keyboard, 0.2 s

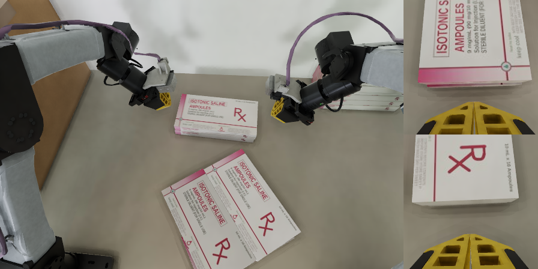R 179 491 324, -58 80 10, 17 0 99, 0. L -115 492 366, 63 77 -11, -15 -1 -99, 0. Camera 560, -3 88 47, 100 4 0

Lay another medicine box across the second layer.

R> a2 f9 w2 L> d2 f8 w2
